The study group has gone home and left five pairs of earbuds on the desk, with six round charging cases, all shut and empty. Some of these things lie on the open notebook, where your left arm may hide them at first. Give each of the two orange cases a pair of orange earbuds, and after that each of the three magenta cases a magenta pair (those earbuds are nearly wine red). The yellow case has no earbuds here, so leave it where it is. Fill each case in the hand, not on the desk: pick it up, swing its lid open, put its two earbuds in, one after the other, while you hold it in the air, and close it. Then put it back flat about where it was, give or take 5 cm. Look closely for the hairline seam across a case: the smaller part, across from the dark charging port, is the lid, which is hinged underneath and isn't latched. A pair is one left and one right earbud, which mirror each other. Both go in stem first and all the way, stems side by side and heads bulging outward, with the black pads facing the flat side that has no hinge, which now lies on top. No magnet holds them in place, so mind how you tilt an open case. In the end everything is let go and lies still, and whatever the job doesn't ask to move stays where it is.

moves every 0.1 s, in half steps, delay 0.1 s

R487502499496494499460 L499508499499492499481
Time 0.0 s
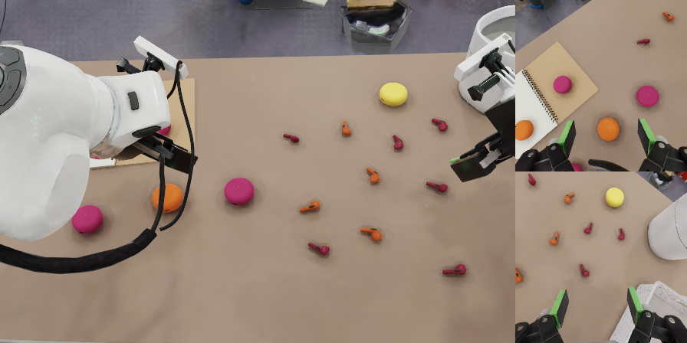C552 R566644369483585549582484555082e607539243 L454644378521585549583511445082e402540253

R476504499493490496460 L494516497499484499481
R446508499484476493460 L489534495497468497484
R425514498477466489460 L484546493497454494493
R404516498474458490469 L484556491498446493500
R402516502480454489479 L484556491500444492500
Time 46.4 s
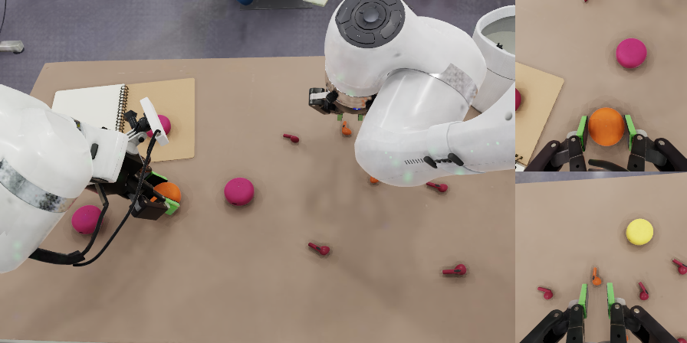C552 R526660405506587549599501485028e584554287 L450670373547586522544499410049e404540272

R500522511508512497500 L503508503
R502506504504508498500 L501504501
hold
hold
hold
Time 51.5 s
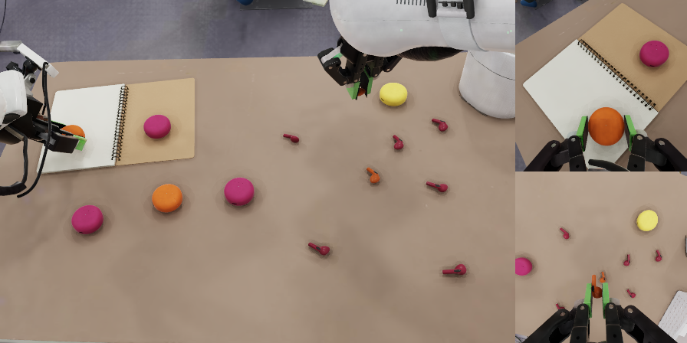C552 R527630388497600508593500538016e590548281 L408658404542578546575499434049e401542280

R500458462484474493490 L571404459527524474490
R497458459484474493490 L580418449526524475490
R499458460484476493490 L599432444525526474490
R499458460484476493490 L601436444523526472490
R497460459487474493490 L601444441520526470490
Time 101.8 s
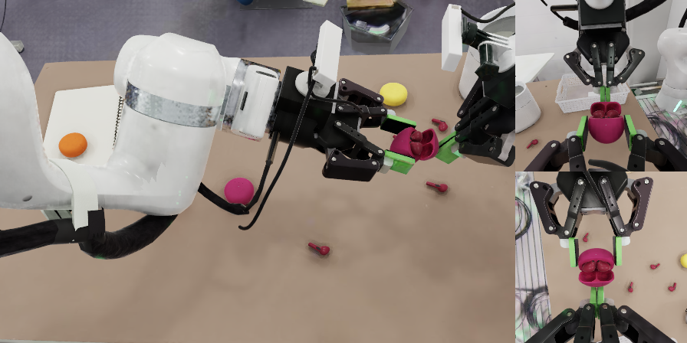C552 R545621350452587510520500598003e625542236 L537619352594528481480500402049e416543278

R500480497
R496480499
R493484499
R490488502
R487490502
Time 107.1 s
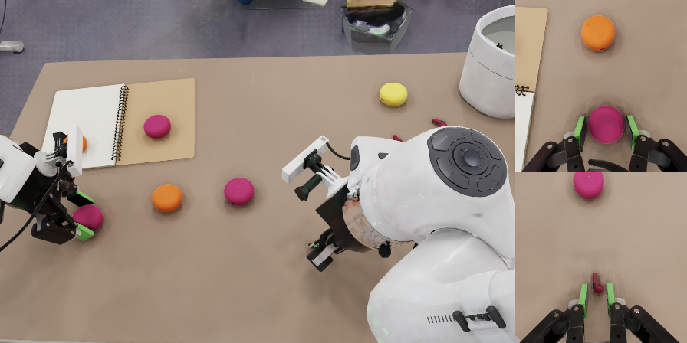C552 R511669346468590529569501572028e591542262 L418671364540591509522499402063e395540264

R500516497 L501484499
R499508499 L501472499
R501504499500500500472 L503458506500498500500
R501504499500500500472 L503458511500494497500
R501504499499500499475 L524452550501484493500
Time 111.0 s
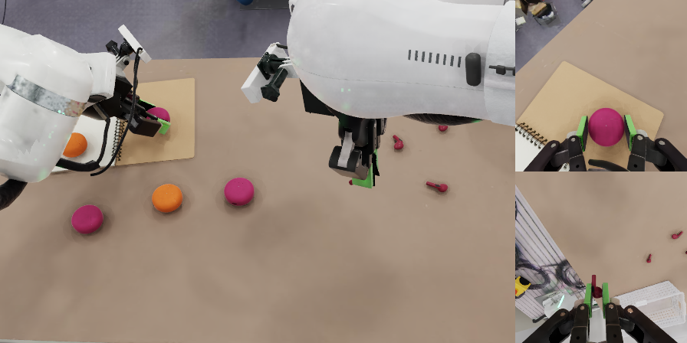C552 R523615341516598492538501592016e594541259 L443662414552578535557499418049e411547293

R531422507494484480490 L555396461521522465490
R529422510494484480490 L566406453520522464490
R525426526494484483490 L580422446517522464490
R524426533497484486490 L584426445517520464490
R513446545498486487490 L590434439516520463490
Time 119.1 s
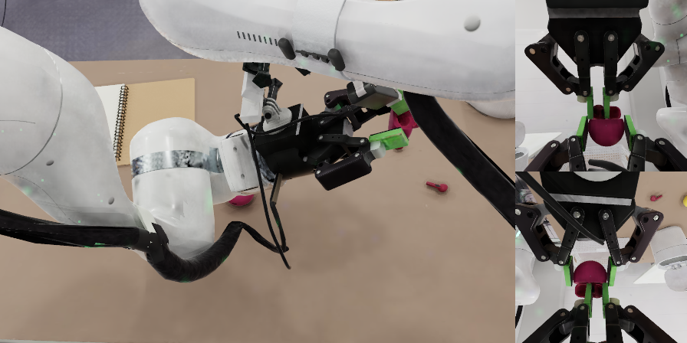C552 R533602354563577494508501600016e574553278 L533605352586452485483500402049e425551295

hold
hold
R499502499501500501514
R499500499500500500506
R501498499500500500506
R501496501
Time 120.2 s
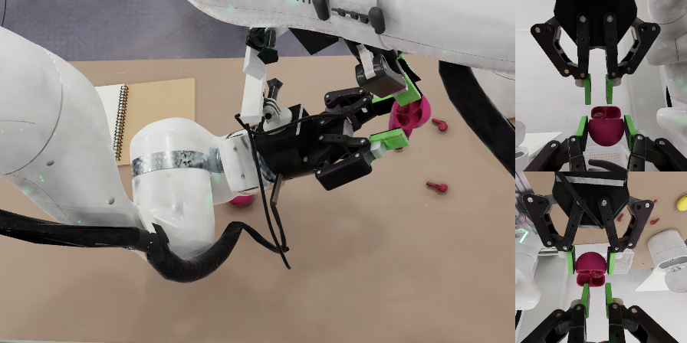C552 R535598354554584495509501600028e581548273 L533605352586452485483500401049e426551295

R561514511504498542500
R573530533505500551500
R562554547503500549500
R536584575503506541500
R530588580502514532500
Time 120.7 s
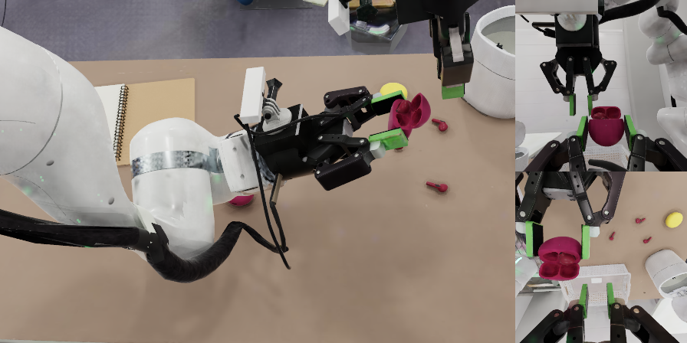C552 R550610367514599497512501599028e597541263 L533605352586452485483500401049e425551295

R511576570505528527500
R503566561506540525500
R500556550508544524500
R497556547509546522500
R497562550509548517500
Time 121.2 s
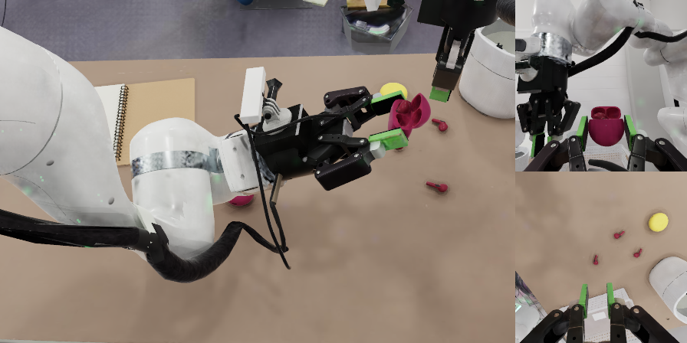C552 R551625381493600502545501589028e597542268 L533605352586452485483500401049e425551295

R496564548507548512500
R493564548507550510500
R492566547510550510500
R491566541515548511500
R490566537517548511500
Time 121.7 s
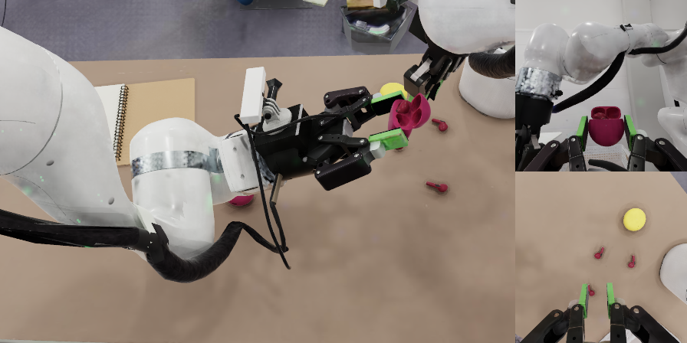C552 R550644394487598518583501556028e594545274 L533605352586452485483500401049e426551295

R490570531523542513500
R490576529529538513500
R489572512530526512500
R484572493527514509500 L500482503
R478560482520504508500 L506474503
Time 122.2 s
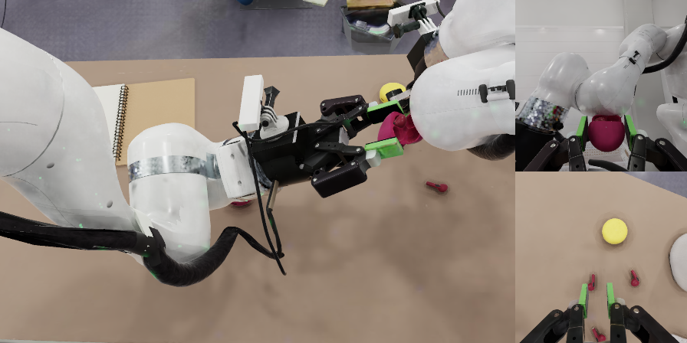C552 R550655399486592536593501536028e592546277 L532607352587452485483500401049e426552295

R500500500500500500500 L506488503
R500500500500500500500
R502464516 L503494500
R499484507 L500508497
R501516490 L499510499
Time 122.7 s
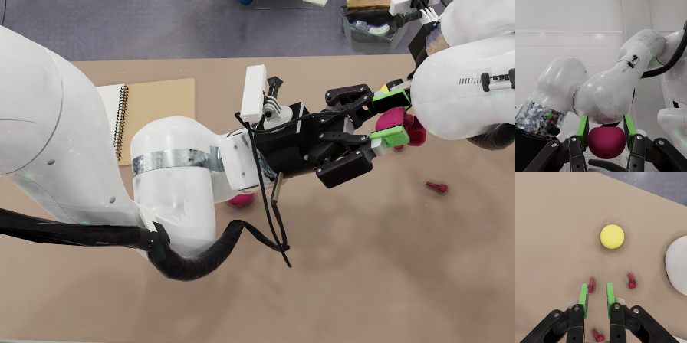C552 R550653400485592537594501535028e593546277 L533605352586451485483500402048e426551295

L497506500
L497506500
L499506499
L499506499
L499506499
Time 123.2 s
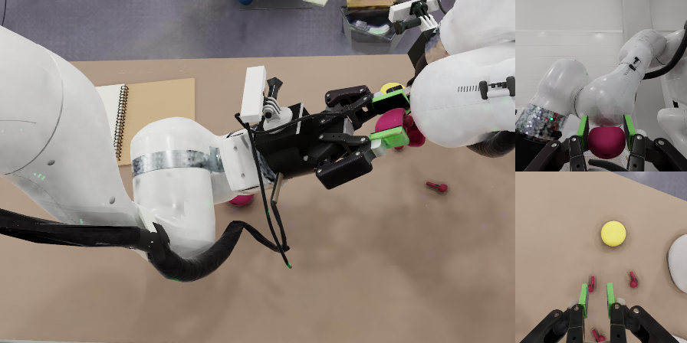C552 R550653400485592537594501535028e592546277 L533605352586451485483500402048e426551295

L499506499
L499506499
L499506499
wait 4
R508490500
R517482499
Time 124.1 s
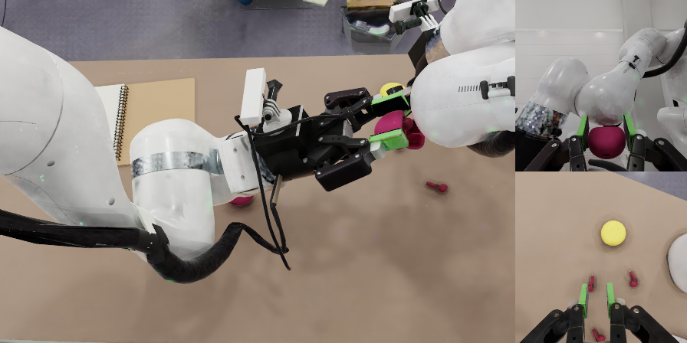C552 R550653400485592537594501535028e593545276 L533605352586452485483500401048e426551295

R524474495503494500476
R521474492506488503476
R527458471513474507480
R535440454517462511489
R530430427519458515500
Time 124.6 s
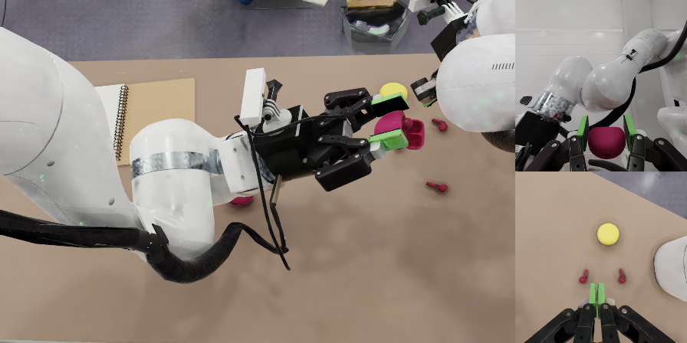C552 R557643396475588541586500551004e599542267 L533605352586452485483500401048e426551295

R511458450512474511500
R504462443512472511500
R499456431516462512500
R500434401518454522496
R492436394516452524514
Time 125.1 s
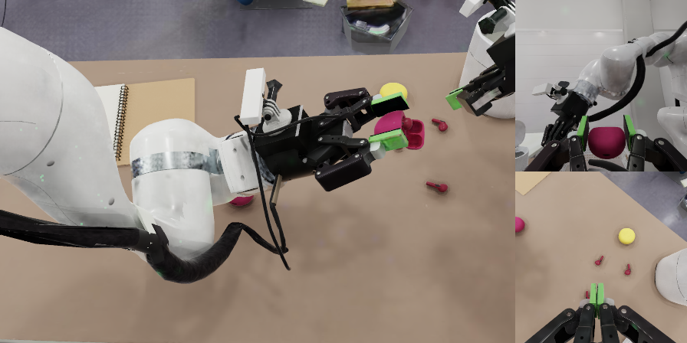C552 R559629377451577541564501577002e612540247 L533605352586452485483500401048e426551295

R483450404515452522500
R469456408512454522500
R464456406511456524491
R458468425508462521486
R456480445505470518490
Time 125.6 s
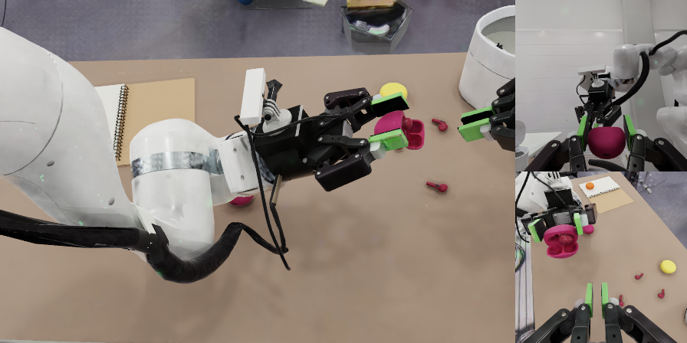C552 R550617352422559520526501597004e630544231 L533605352586452485483500401048e426551295

R464494471502480510500
R474496487502488507500
R491498497
R496500502
hold
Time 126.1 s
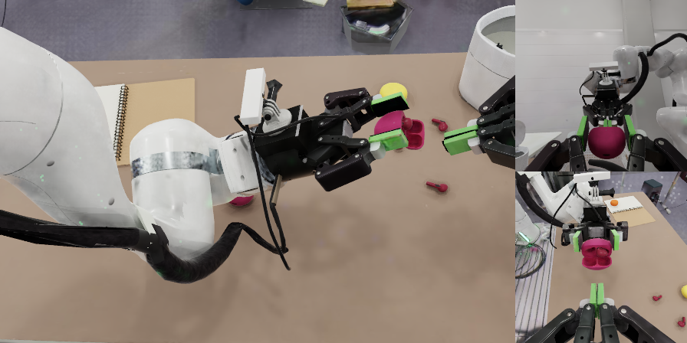C552 R546616349418555515518501598003e634545231 L533605352586452485483500401048e426551295

hold
hold
hold
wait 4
R492508500
R483516501500502500496
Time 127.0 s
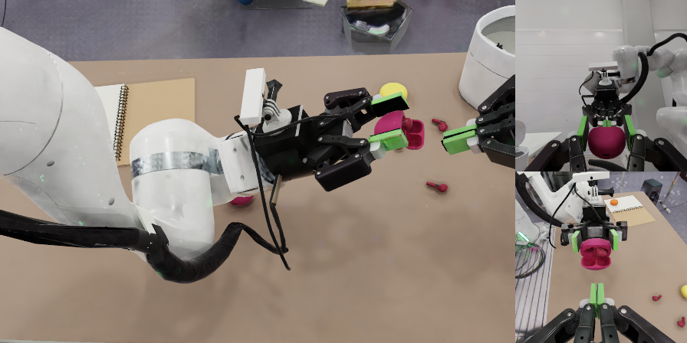C552 R546616349418555515518501598003e633544232 L533605352586452485483500401048e426551295

R472522504500502500514
R469520507
R473508505
R482500505501500499491
R490494502500500500486
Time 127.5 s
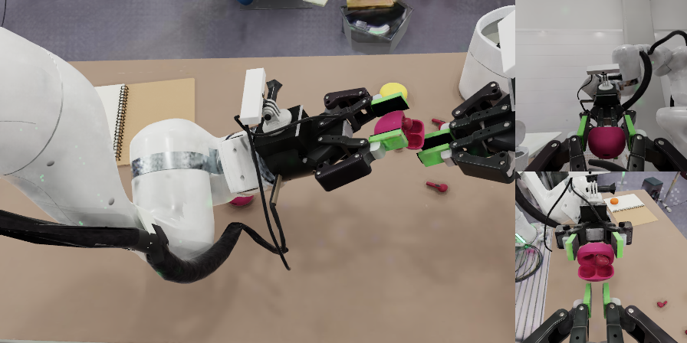C552 R539620350418556515519500598009e631543236 L533605352586452485483500401048e426551295

R494494500500500500490
R497494500
R499492499
R504490498
R506486497
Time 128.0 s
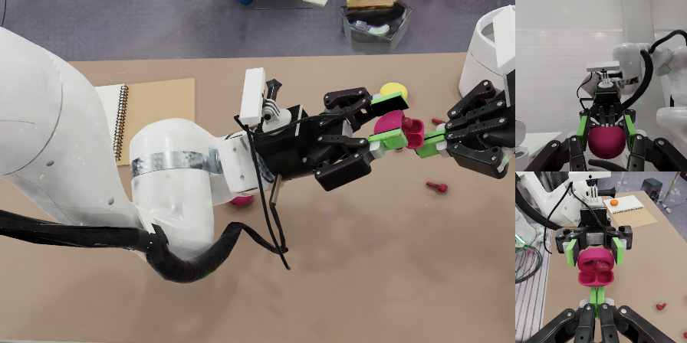C552 R538619351419556515519500598003e631543236 L533605352586452485483500401048e426551295

R508480497
R508478494
R504480496
R501480496
R497482497
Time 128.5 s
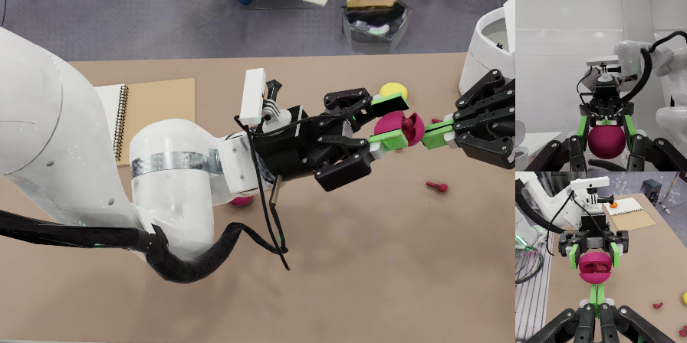C552 R540614350418556515519500598003e632544234 L533605352586452485483500401048e426551295

R494482497
R494488497
R494494497
hold
R501498499
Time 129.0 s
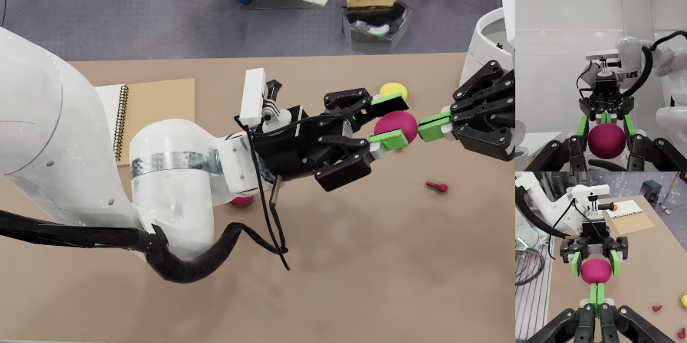C552 R538612350418556515519500598003e632544233 L533605352586452485483500401048e426551295

R508490497
R515482495
R514484494493504502538
R508492494487508505538
R501500496473518508535
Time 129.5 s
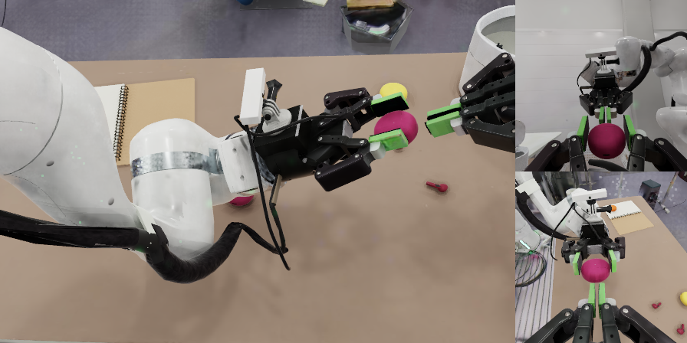C552 R540609350418555515521505598016e632544232 L533605352586452485483500401048e426551295

R500498497462526514526
R500496497452532516517
R497496497444534519507
R497498497443534520500
R499498499443532520500
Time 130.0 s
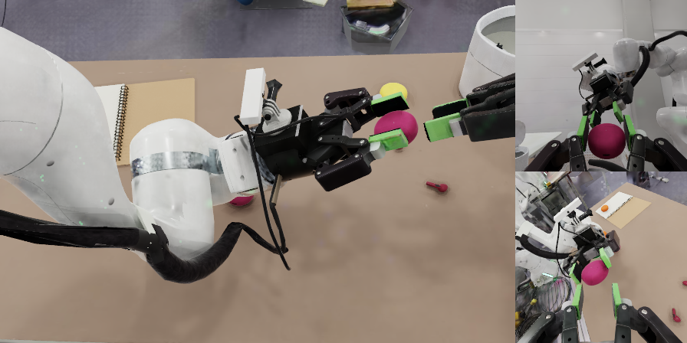C552 R540608350414549516543551575041e631544231 L533605352586452485483500401048e426551295

R499498499443532520500
R499496499441532519500
R499500499441530519500
R497500497441528519500
R496500499447526519500
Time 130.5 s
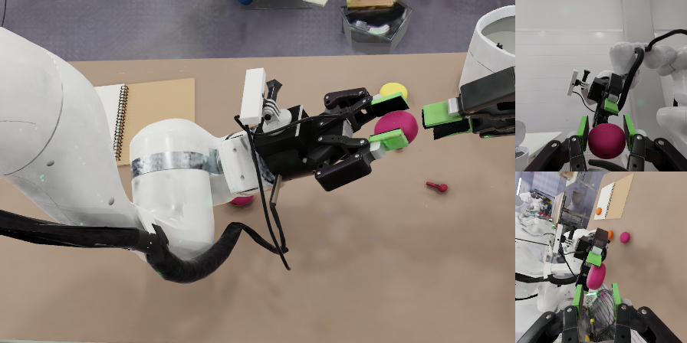C552 R539608350410541517543589516041e629543231 L533605352586452485483500401048e426551295

R496500499452522516500
R496500499468514511500
R497500500480508506500
R497500500492504503500
hold
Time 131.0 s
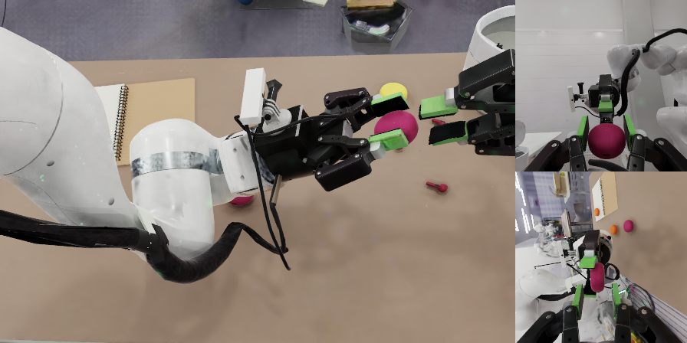C552 R538608350409538517537592493041e628543232 L533605352586452485483500401048e426551295

hold
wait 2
R490504502499500499500
R477510504498500496500
R466514507
R462514511
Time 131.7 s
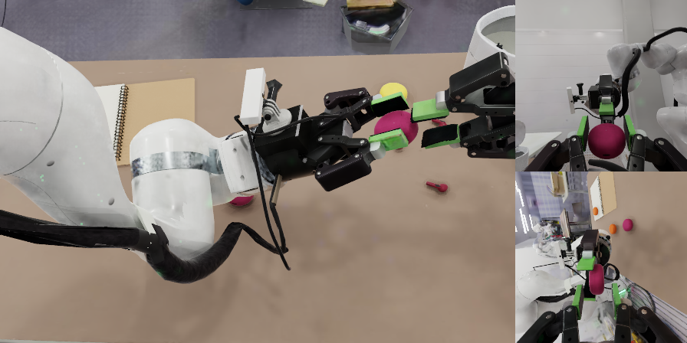C552 R534610350410540517539592492041e626542233 L533605352586452485483500401048e426551295

R469512510500500500494
R476510508500500500494
R485504505501502501493
R490502502
R496502502500500500465
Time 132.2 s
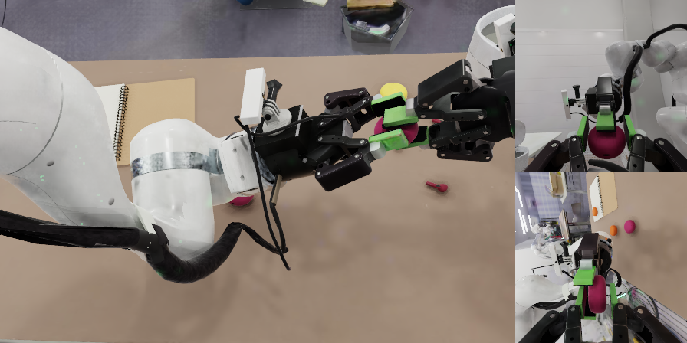C552 R529612352410539518538592492032e623541238 L533605352586452485483500401048e426551295

R499500499500500500467
R500500500500500500471
R500500500500500500475
R500500500500500500475
R500500500500500500475
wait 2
L500500500500500500515
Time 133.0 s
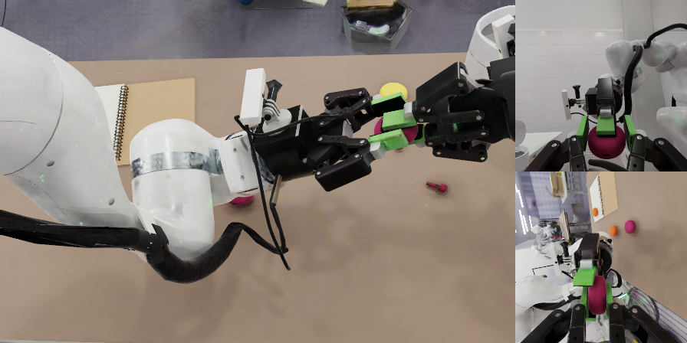C552 R529612351410539517539592492025e623541238 L533605352586452485483500401048e426551295

L500500500500500500515
L500500500500500500515
L499502501500500500509
hold
hold
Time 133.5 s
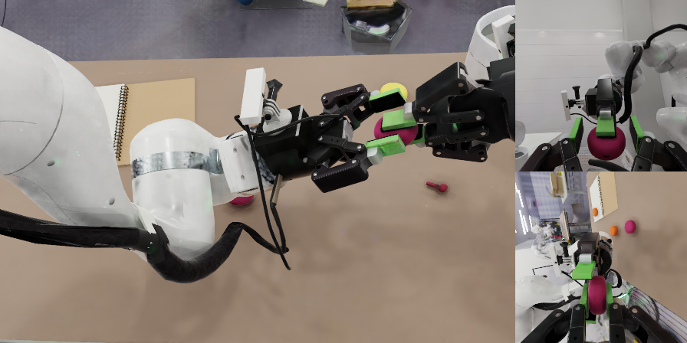C552 R529612352410539517538592492025e623541238 L533605352586452485483500402063e426551295

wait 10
R500498500498500493490
R501498499497500486490
R501494499495500473490
R504494498493500463490
R504494498491500454490
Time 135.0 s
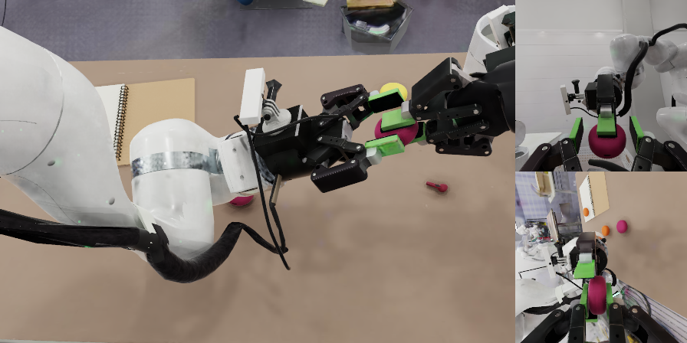C552 R529612351418555516554584490025e621541237 L533605352586452485483500402063e426552295

R504494498490500449490
R506496500487500447490
R506494503487500447490
R506494503488498448490
R507494501488500448490
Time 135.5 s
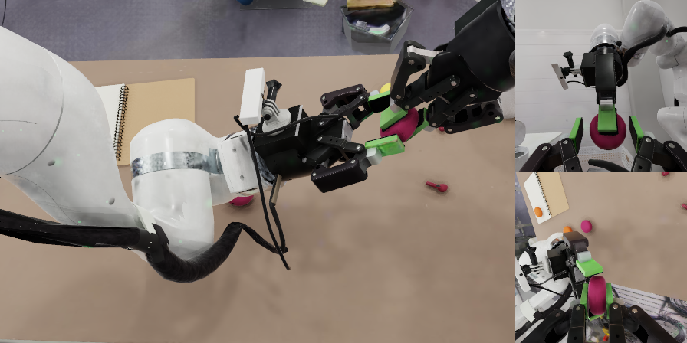C552 R530609351455589508587546485025e611539239 L533605352586452485483500402063e426552295

R507498501490500452490
R504498501491500454490
R503502503493500466490
R503500503495500473490
R504502501495500485490
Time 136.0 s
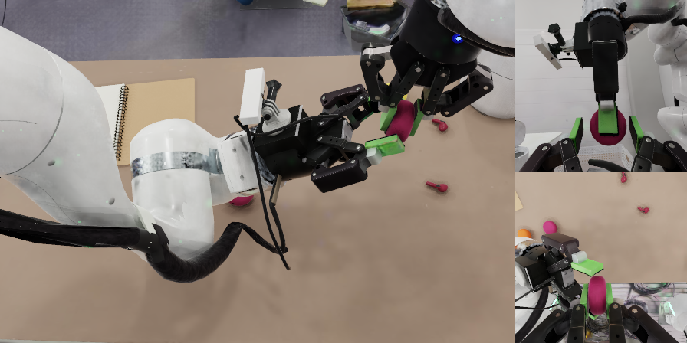C552 R531609351484599503597516483025e604539246 L533605352586452485483500402063e426552295

R503502500495500490490
hold
hold
hold
hold
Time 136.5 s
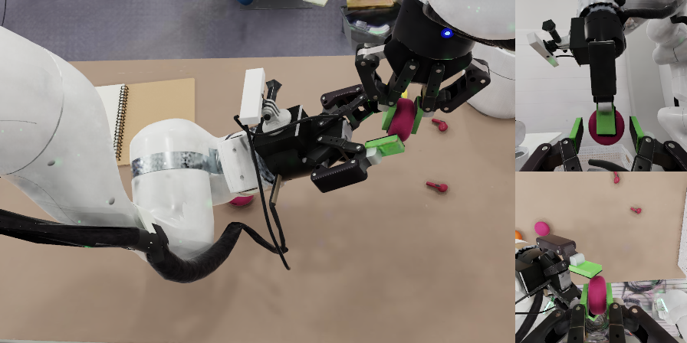C552 R531609351487599501598513483025e603539248 L533605352586452485483500402063e426552295

hold
hold
hold
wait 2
L500500500500500500460
L500500500500500500460
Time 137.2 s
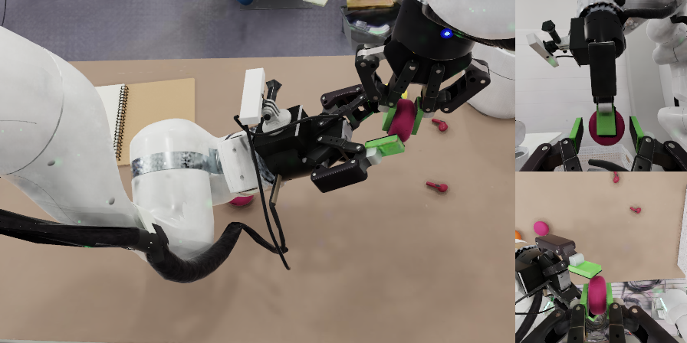C552 R531609351487599501598513483025e603539249 L533605352586452485483500402060e426552295

L500500500500500500460
L500500500500500500460
L500500500500500500460
L500500500500500500460
L500500500500500500460
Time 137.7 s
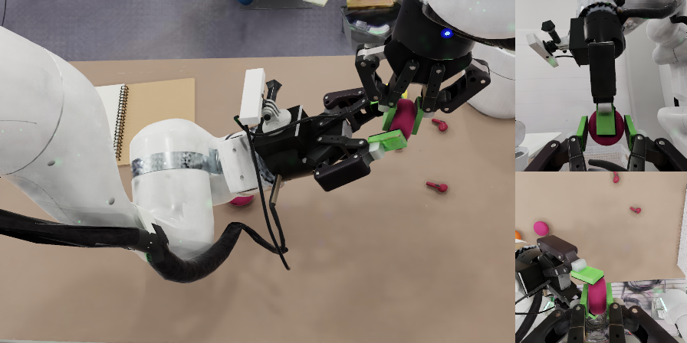C552 R531609351487599501598513483025e603539249 L533605352586452485483500402049e426552295

hold
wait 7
R499500499500500500517
R499500499500500500517
R499500499500500500517
R503500503501502499510
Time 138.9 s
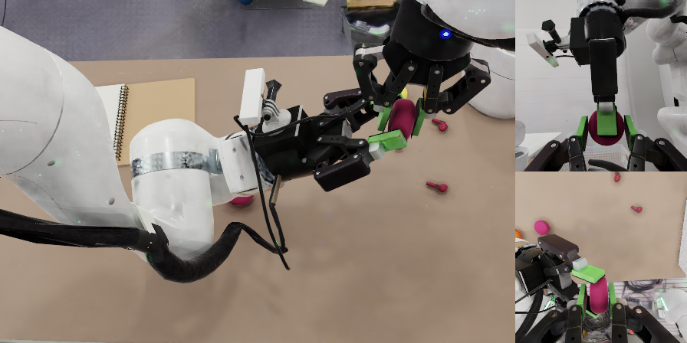C552 R531609350487599501598513483041e603539249 L533605352586452485483500402049e426552295

R504500501
R503500503
hold
hold
hold
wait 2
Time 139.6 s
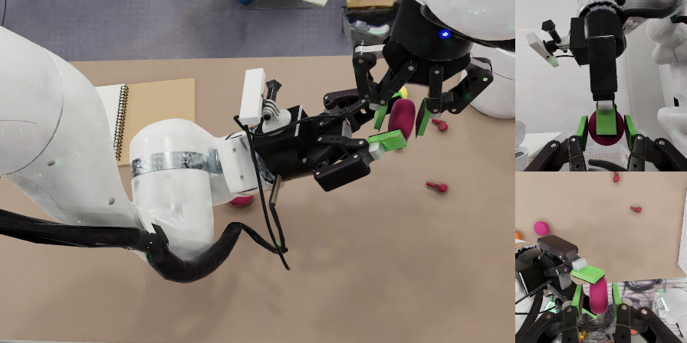C552 R531609351487599501598513482042e603539248 L533605352586452485483500402049e426552295

hold
R501498499
R501496499
R504478498
R506462497
R508446497
R508442497
R527466515500490500485
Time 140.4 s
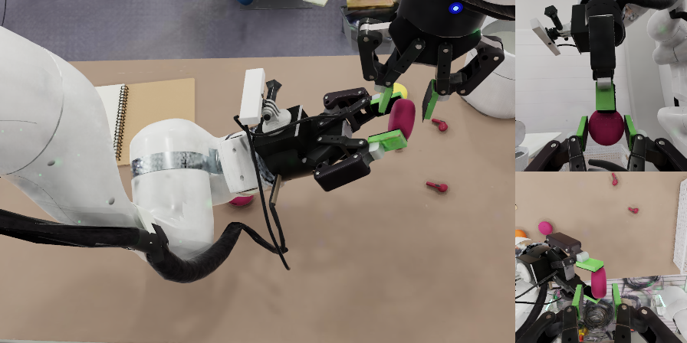C552 R532600351487599502598513482042e603539249 L533605352586452485483500402049e426552295

R545488531500482500485
R564532563503472500489
R566554581507462498500
R559578586517462497500
R551584580521464498500
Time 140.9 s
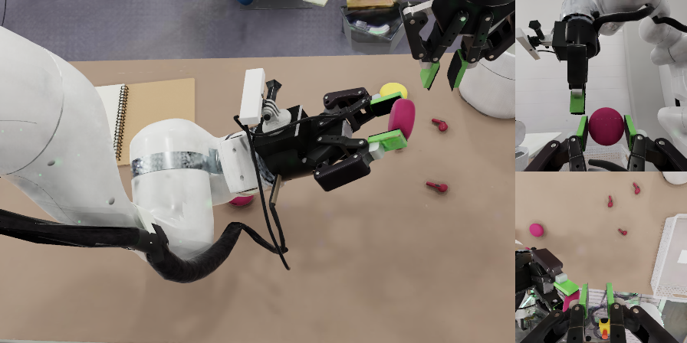C552 R547607367488599504599511510027e603539254 L533605352586452485483500402049e426552295

R538588571525462499500
R538592574524462501500
R535598574524464503500
R532598568524464506500
R531600567524462509500
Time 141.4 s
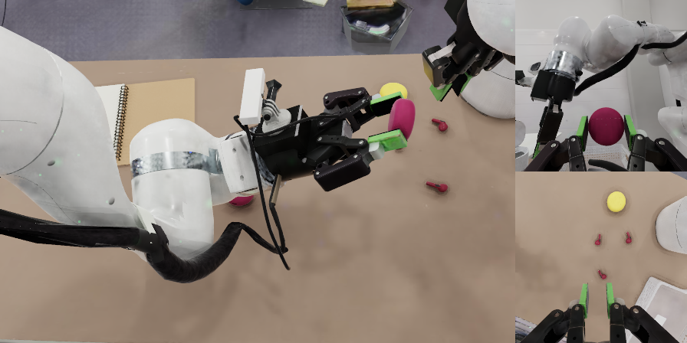C552 R556631385483596522589506545027e601541262 L533605352586452485483500402049e426552295

R531600567523462511500
R529602568523474511500
R528598567522484512500
R524582550519492509500
R523564540514498508500
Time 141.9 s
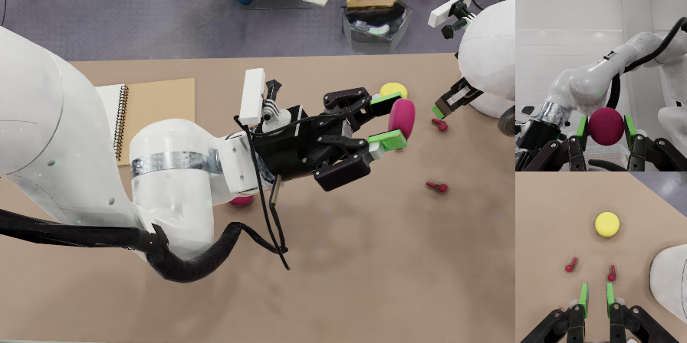C552 R565659402470588536578501563027e597545277 L533605352586452485483500402049e426552295

R514536526510500507500
R509524517506498505500
R504508507
R503500503
hold
